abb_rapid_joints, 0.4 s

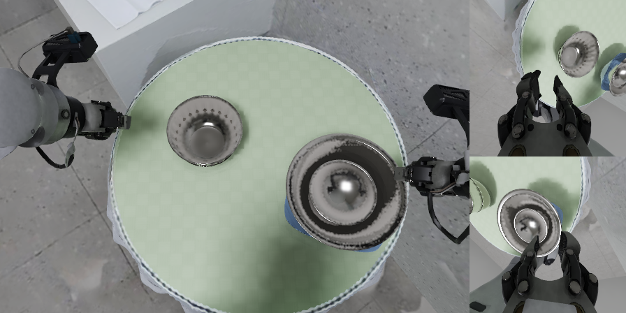R joints 5 -32 23 -100 2 35 88, 467 -230 157, 27 27 -92, 16 -96 -23, 39. L joints 129 25 -147 -111 -40 42 -50, 459 251 171, 41 -19 -89, 9 -96 25, 23. Camera 242 11 715, 34 7 -94, 20 -98 0
T_ROB_R: MoveAbsJ [5.2,-32.5,22.6,-99.6,2.2,35.4,87.6], vmax, fine, tool0;
T_ROB_R: g_MoveTo 38.7;
T_ROB_L: MoveAbsJ [129.3,25.5,-146.7,-110.6,-40.4,42.4,-49.7], vmax, fine, tool0;
T_ROB_L: g_MoveTo 23.3;

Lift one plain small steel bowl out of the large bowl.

T_ROB_R: MoveAbsJ [9.1,-35.6,14.9,-96.4,8.0,38.1,87.7], vmax, fine, tool0;
T_ROB_R: g_MoveTo 37.7;
T_ROB_L: MoveAbsJ [137.0,36.1,-149.9,-102.3,-49.8,46.8,-46.1], vmax, fine, tool0;
T_ROB_L: g_MoveTo 22.0;
